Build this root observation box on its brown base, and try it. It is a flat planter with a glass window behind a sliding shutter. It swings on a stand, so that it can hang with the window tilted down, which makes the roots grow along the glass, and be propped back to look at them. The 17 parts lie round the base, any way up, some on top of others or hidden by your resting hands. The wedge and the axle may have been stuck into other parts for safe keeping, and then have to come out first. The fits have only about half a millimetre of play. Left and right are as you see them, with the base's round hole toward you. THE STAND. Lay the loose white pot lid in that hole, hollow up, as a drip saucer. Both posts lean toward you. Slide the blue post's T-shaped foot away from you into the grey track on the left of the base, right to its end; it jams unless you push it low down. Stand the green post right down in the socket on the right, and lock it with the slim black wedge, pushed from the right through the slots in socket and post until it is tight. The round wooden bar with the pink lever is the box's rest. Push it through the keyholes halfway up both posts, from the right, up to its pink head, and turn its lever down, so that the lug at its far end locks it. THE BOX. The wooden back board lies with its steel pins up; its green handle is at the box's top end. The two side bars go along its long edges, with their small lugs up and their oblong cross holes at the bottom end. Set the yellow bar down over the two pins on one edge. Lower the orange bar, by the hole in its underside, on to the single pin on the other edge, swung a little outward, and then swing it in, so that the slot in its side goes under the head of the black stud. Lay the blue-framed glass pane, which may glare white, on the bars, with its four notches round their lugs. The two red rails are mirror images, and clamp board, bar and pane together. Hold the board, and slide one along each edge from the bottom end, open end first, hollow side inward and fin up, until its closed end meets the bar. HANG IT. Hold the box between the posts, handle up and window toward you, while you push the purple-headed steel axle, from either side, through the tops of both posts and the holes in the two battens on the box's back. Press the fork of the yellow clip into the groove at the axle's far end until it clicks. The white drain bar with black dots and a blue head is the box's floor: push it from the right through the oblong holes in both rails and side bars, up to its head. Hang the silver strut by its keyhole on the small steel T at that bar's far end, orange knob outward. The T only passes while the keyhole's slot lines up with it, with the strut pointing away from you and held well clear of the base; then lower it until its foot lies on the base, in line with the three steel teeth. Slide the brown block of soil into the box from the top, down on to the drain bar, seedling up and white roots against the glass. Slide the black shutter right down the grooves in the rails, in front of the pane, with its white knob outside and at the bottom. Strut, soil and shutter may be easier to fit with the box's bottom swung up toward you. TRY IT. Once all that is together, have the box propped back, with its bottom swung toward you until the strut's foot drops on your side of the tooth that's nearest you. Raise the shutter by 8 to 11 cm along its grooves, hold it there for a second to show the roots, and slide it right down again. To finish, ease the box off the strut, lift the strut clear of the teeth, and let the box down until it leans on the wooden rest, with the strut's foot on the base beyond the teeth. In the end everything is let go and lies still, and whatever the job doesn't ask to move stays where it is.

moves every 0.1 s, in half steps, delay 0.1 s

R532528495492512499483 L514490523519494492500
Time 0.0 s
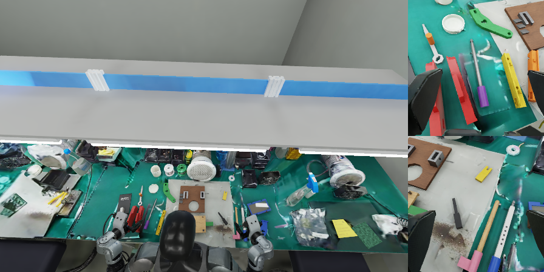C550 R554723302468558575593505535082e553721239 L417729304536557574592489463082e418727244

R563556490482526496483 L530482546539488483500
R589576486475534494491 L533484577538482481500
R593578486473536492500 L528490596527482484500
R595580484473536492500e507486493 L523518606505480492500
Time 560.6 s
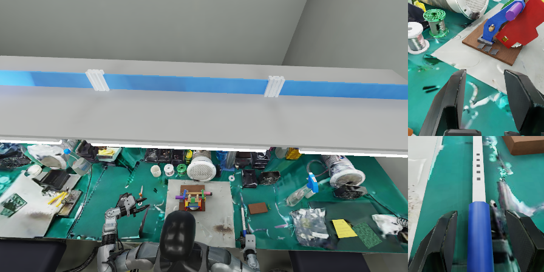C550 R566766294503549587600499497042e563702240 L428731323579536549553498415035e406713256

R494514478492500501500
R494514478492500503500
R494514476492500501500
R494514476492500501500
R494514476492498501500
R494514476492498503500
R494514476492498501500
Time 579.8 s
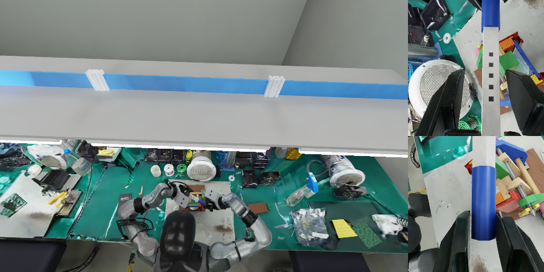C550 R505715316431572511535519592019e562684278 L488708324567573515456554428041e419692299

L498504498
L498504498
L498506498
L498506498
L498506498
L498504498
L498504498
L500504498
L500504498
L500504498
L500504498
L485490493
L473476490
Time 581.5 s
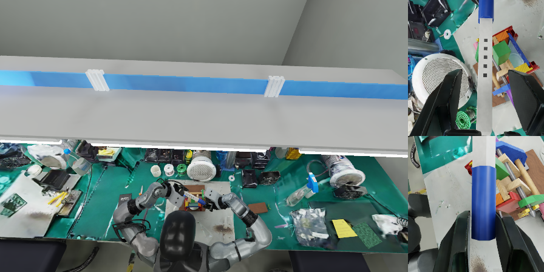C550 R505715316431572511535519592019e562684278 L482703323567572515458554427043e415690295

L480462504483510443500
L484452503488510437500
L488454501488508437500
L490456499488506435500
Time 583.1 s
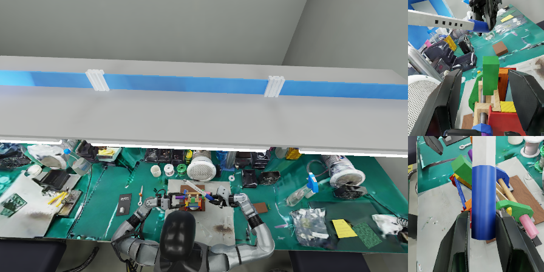C550 R515717324412545518528516595019e565689271 L482718322599506508505547412043e411716278

R608540476532492503490 L501522494493502507500
R603548459527490488490 L501508494
R594558446519490470490 L501502494
R589564440513490463490 L501502494
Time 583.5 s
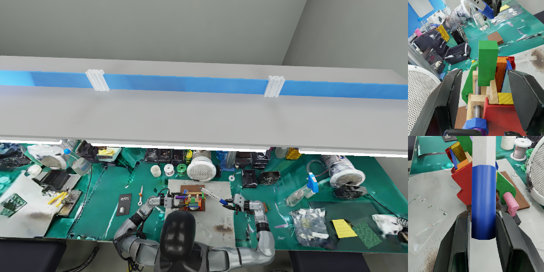C550 R531724321410537521524503597019e566694266 L483722323599511508502544410043e412717281

R581572437508488449490 L503500492
R575576441507486441490 L503500492
R560580457507484437490 L503500492
R546582472505482437490 L503500492
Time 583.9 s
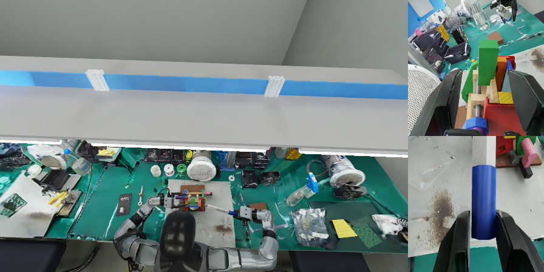C550 R547738310425563519515489598019e567694262 L483722323599511508502544410043e412717281

R528576518507484443490 L503500492
R513572555510482449490 L501502494
R508548547505490467490
R515530511496498480490
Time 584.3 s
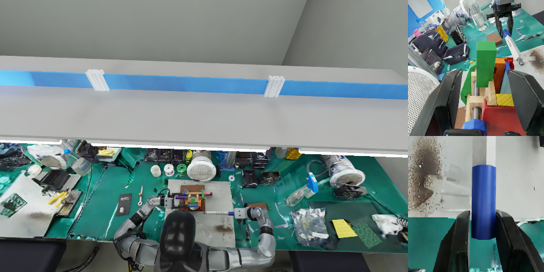C550 R549750316445582518499478598019e566696265 L484722323599511507501544410043e412717281

R515514489493504493490
R505506494
R503504494
R503504494
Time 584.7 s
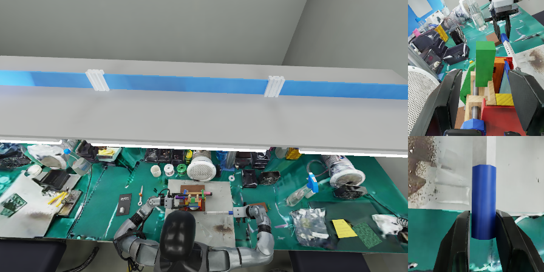C550 R551752317450585517498479598019e566698266 L483722322599511507501544410043e412718280

R501504494
R501504494
R501504494
R503504494
R503502494
R501502494
R501502494
R502502496
R502500496
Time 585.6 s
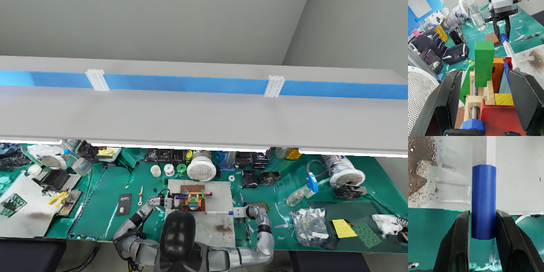C550 R551752316450585517498480598019e566698266 L483722322599511507501544410043e412717280

R502500496
hold
hold
hold
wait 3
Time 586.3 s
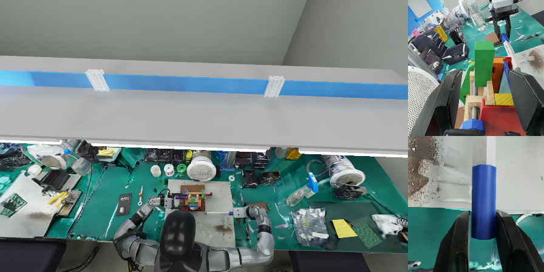C550 R551752316450585516498480598019e566697266 L483722322599511507501544410043e412718280

hold
L508500501
L516500503
L520500504
L520502504
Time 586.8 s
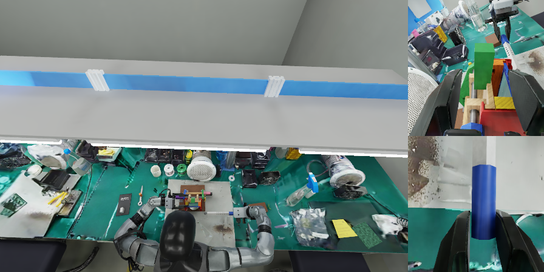C550 R551752316450585516498480598019e566697266 L485722322599511506501543410043e412718281

L518504502
L512502503
L512500503
L514500503
